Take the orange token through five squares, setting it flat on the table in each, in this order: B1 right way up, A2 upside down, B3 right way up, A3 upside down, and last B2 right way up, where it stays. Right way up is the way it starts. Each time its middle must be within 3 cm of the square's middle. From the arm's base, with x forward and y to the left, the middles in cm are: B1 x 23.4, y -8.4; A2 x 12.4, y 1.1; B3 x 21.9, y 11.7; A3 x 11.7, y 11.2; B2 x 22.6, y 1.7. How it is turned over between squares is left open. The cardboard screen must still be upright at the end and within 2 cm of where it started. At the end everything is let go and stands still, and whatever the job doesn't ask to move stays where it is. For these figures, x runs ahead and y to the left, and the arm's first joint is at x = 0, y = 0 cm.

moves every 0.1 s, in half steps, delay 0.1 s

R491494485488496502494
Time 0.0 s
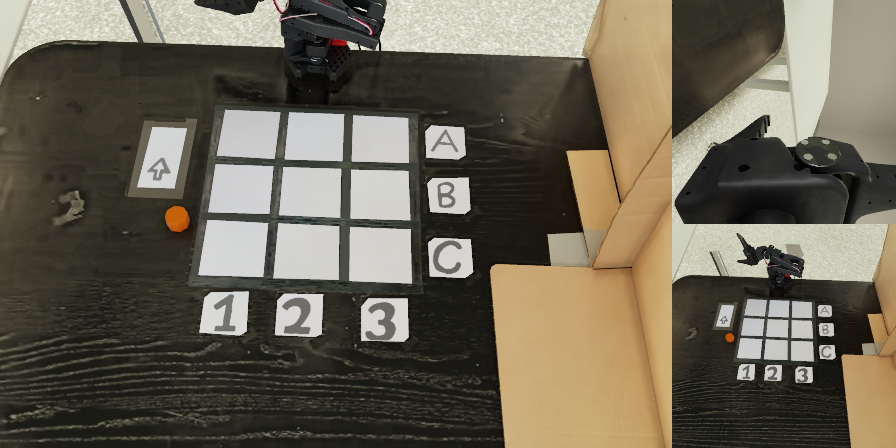C559 R448673453411540523538591487115

R484486468474492505494
R472480448458486506486
R465478433450482507489
R459482414441478501480
R457488400436478496485
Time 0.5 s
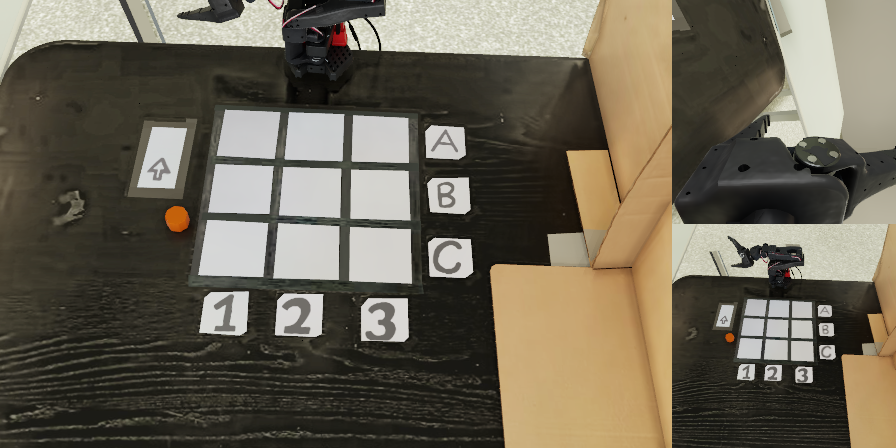C559 R442670441409543500540585465100

R461500379432474486476
R466510364431474480483
R482528351434474472475
R499542342437474467483
R526560348444476462481
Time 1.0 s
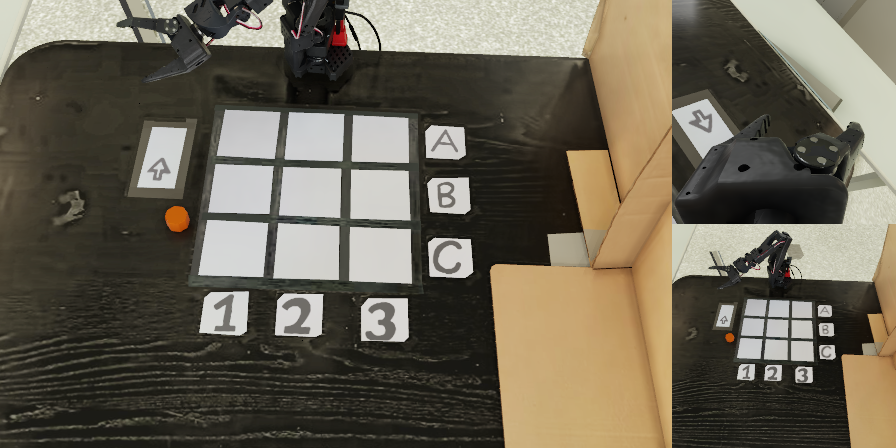C559 R435673407421543456561545435066

R544568355447478459489
R560570377462476462493
R568568396474474470500
R563558425487476484500
R557546445495476495500
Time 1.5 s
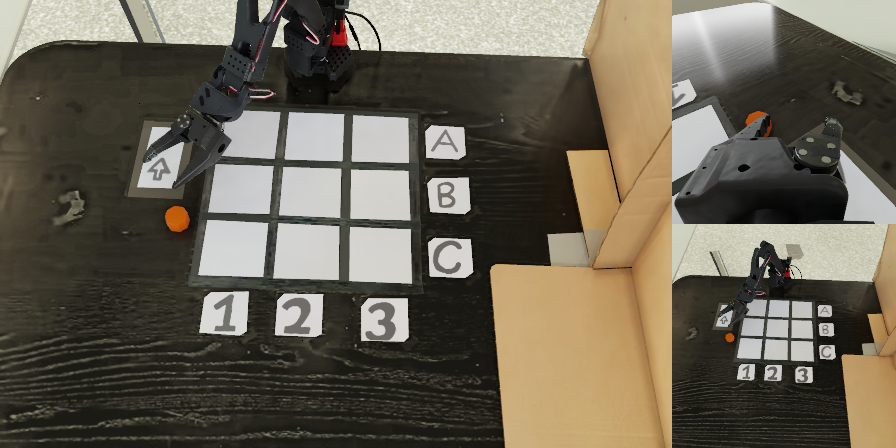C559 R448690376447543427582502442051

R531524470498486498500
R508506490
R498496498
R500498498
R499498496
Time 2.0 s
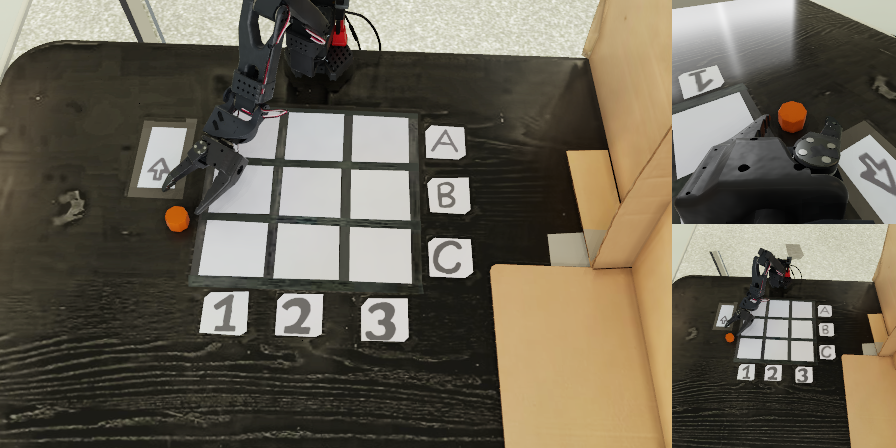C559 R454695370454543422586501450051

hold
hold
hold
hold
R497508494
R492516487500502498500
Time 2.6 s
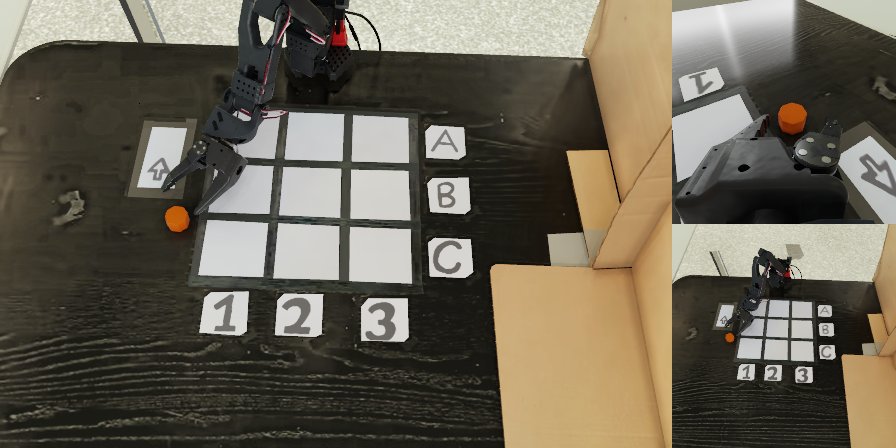C559 R454695370454543422586500449051

R489522484
R489524484
R493520487
R494512489
R488508500500504500483
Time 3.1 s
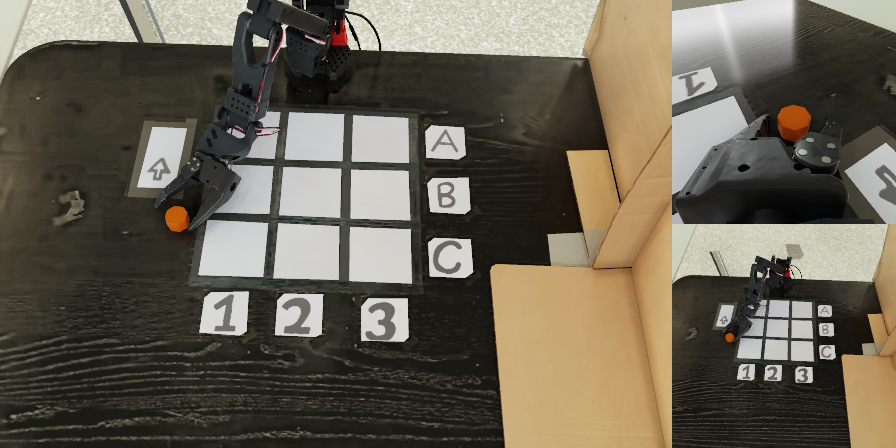C559 R451699366454541421586499449051

R483504509500506500483
R487502508502506500469
R494502503502502500478
R498500502500500500486
R498500502500500500486
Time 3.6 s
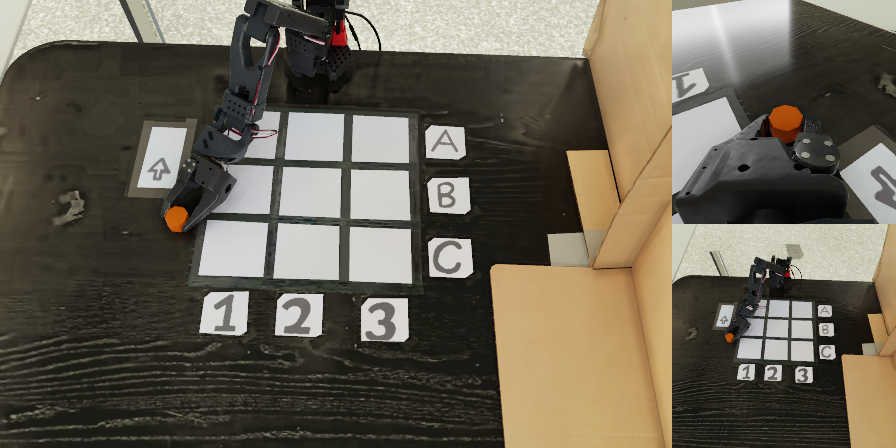C559 R449700366452541422585499447030

R500500500500500500486
R500488500
R500476500
R500478500
R502494502
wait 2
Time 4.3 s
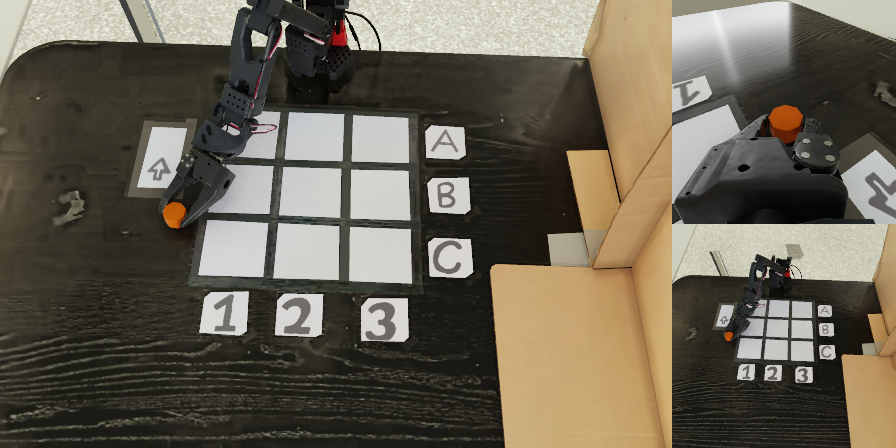C559 R449697366452540422585499447030

hold
R525494514500496500490
R548490526502490500490
R569492540502486500490
R578496548500484500490
R572508549500484500490
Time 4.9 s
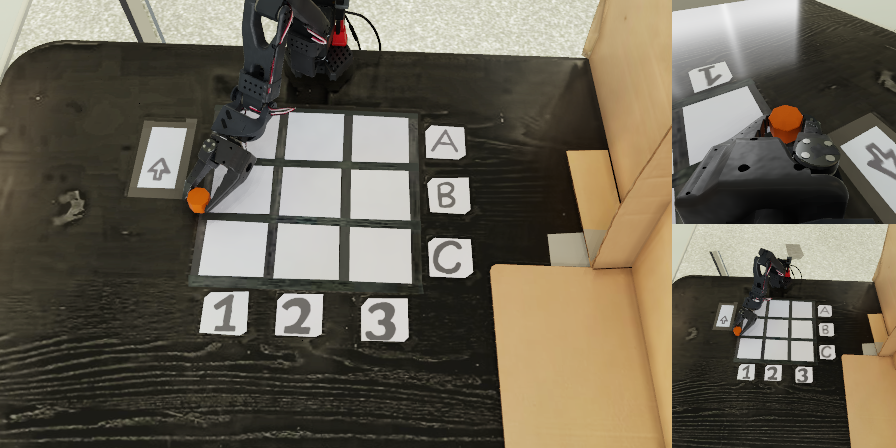C559 R459696373457543420588499452030

R561512545498486500490
R540516529500490500490
R521520516504494499490
R509516506
R507514503
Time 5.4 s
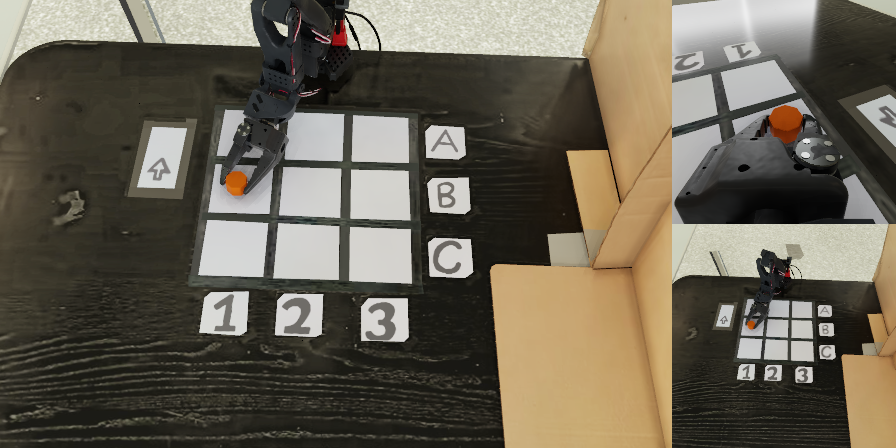C559 R469698381463541417591499460030

R504508501500498500514
R504504501500498500505
R504504501
R504500497
hold
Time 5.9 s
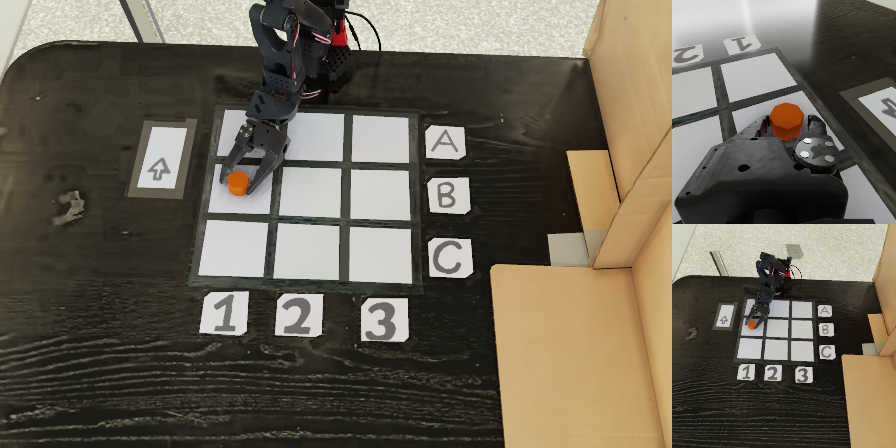C559 R470700382464543417592499460035

hold
hold
R507500497500496500512
R513500495500494500512
R507500497500496500509
